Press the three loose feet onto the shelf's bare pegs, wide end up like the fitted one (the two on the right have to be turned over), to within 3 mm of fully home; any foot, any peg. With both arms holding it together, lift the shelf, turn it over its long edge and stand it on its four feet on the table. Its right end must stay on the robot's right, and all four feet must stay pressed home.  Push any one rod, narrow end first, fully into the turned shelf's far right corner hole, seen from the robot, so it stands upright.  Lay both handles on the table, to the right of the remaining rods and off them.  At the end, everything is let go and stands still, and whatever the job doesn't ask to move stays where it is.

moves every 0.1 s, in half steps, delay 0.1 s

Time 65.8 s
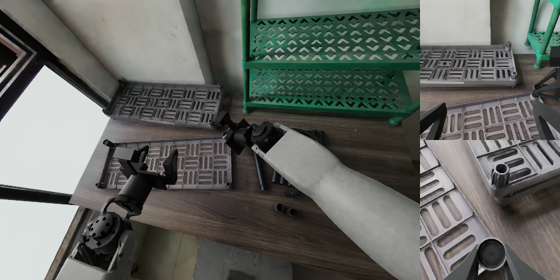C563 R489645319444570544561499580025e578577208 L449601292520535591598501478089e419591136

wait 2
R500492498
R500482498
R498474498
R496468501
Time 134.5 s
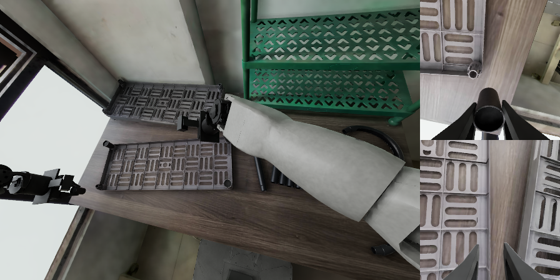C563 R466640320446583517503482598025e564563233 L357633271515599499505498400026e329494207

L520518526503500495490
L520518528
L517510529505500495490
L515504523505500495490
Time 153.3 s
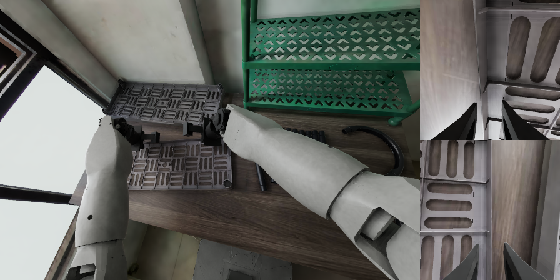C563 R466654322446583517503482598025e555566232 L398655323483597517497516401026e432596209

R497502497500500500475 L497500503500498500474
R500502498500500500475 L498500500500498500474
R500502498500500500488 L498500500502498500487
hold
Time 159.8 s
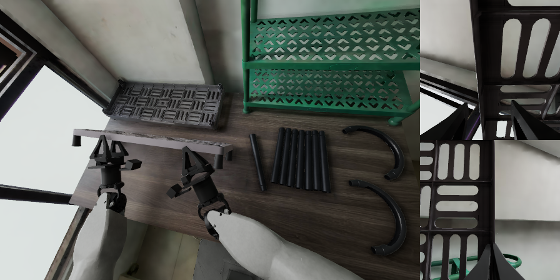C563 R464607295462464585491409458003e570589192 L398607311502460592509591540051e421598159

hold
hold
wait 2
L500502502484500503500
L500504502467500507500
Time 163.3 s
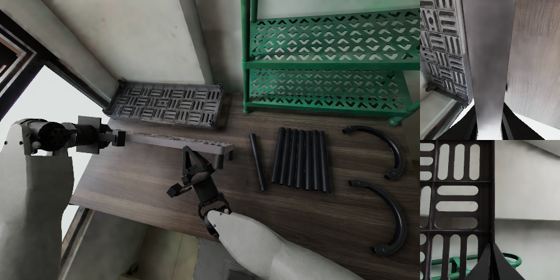C563 R464607295463465586491409459021e570589192 L397611313491589545481542412021e399595185

R500500500500500500540
R500500500500500500521
R500500500500500500508
hold
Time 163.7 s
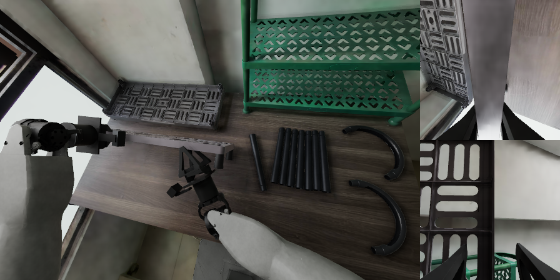C563 R464607295463465586491409459051e570589192 L397611313491589545481542412021e399595185

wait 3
R500502500484500503500
R500502500467500507500
R500496500454498512500
R505496503446498514500e527496484
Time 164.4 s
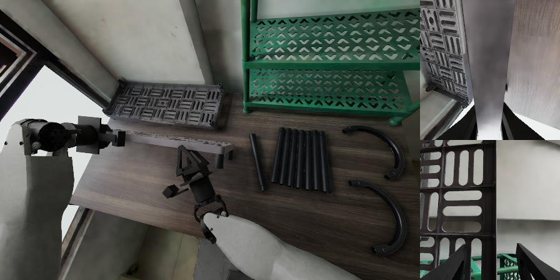C563 R463607295464482591496402479051e572588192 L397611313491589545481543412021e399595185

R509500504441500513500e523498483
R509494502442502515500
R501502494442500515500
R499504496441500513500
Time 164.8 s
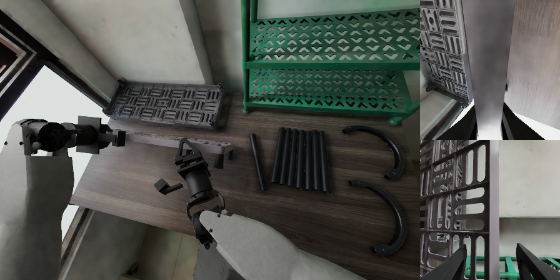C563 R463610295463525589506405529051e576587192 L397611313491589545481543412021e399595185

R502500502443500512500
R509488514445502512500e496494519
R508492517443502512500e489496523
R502500508442502515500
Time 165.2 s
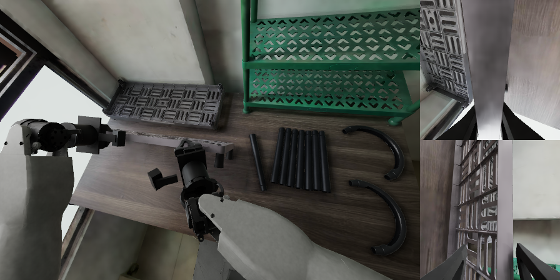C563 R466610297461553576513422561051e576585195 L397611313491589545481543412021e399595185

R494504501444500514500
R495500507448500513500
R501498512461500508500
R503496514475502506500
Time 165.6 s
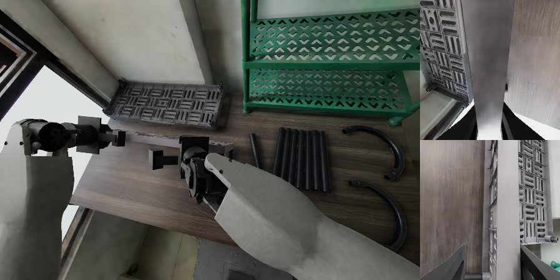C563 R465611297455574550519453587051e573584201 L397611313491589545481543412021e399595185

R502496508488502503500e488500509
hold
R497504497498500500460
R497506495498500500460
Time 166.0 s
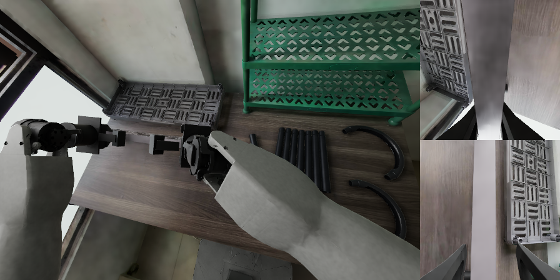C563 R465610298454575547520457588030e572583203 L397611313491589545481543412021e399595185

R499506496498500500462
R500502500500500500480
R500500500500500500480
R500500500500500500480
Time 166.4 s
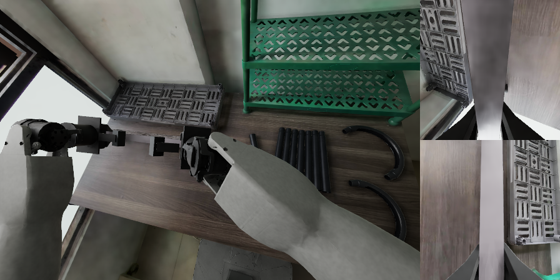C563 R465610298454575547519457588021e572583202 L397611313491589545481543412021e399595184

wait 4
R499500494504500499490 L499500496504500499490
R498500490508500498490 L498500490508500498490
R498502480518500496490 L497504478516500497490
R494502473521500495490 L499506469519500494490
R492504465527500494490 L499510459525500493490
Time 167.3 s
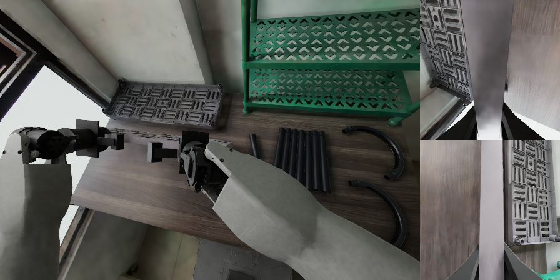C563 R464611294456571556519447582021e572586197 L396611309493583555482553417021e400595174

R494506462531500493490e501524440 L499512457529500492490
R494510462533500493490e498526433 L498516455531500491490
R490522455531498493490 L498524453531500491490
R493522460533500493490 L499526457531500491490
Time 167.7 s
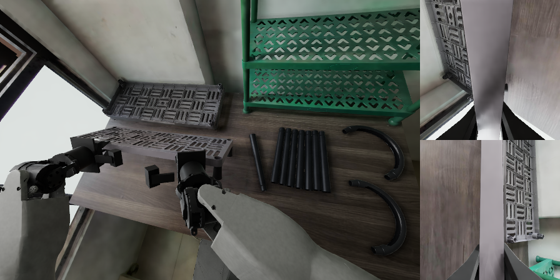C563 R462614287460558571515428568021e573590187 L394614302497569572485571431021e404594156

R494524462531498493490 L501528459531500491490
R495526468531500493490 L500532463531500493490
R496532470533500493490e488520435 L499536466531502493490
R496540472531500493490e482520434 L497542468531502493490
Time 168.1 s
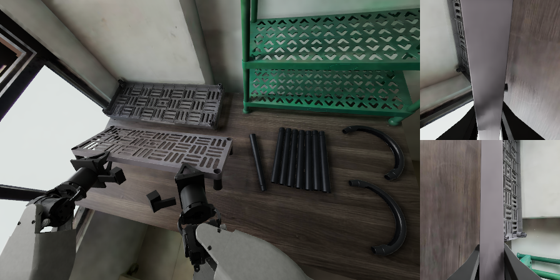C563 R462618282463544582511415551021e573592178 L394618297500552585489585448021e409592143

R493550467529498494490 L498546470531502493490
R494552473531498493490 L498552472531500491490
R493552479531498491490 L497550478533500491490
R495550485531500493490 L498552482531500493490
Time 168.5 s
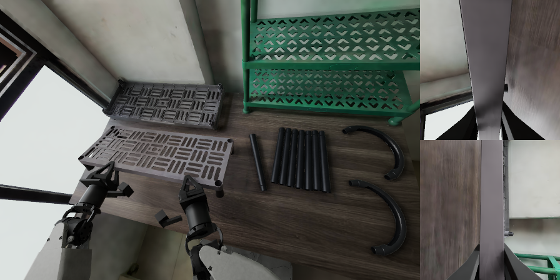C563 R460630275463524590506404528021e568595167 L392630290502530596494595471021e414590136

R495546489527500494490e467512470 L499546488527500494490
R499532494520500496490 L501534494520500496490
R499524496516500497490 L502526500516500497490
R499524496514500497490 L501520504514500497490
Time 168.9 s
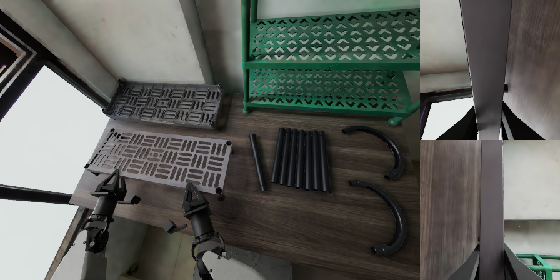C563 R460637273464513592503401515021e564597164 L392637288503516599497599484021e416590136

R500520500514500497490 L501516506514500497490
R498514500512500497490 L500512502512500499490
R498512500510500498490 L500512502510500500490e490502510
R498510500508500498490 L501510504508500498490e488502511
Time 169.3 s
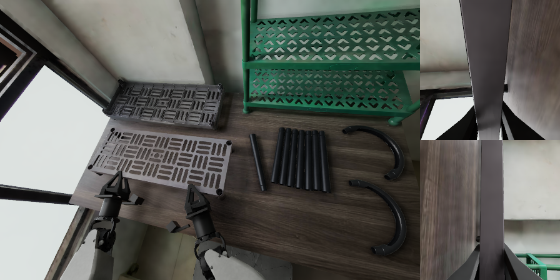C563 R460640273464507593502400508021e562598163 L392640288503509600498600491021e416591138

R498510502508500498490 L503510503508502498490
R498506502 L501504506
R498504502 L503504505
R500504502 L503502503
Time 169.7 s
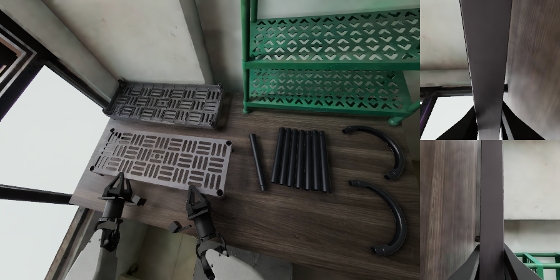C563 R460642273464504593501400505021e560598163 L392642288503506600499600494021e416591139

R500502502 L503502505
R500502502500500500514 L505502505500500500514
R500502502500500500510 L505500503500500500510
R500500502500500500508 L505500503500500500509
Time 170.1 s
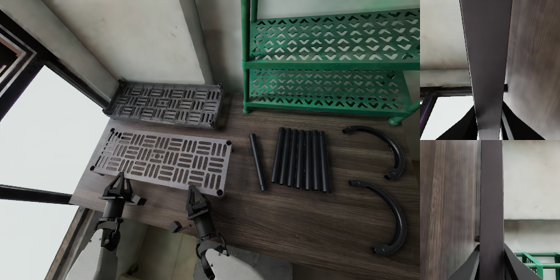C563 R460643273464504593501400504029e560598163 L392643288503507600499600493029e415592139

L503496503
R500496502 L503494503
L503494503
R500498502500500500513 L503496503502502502512
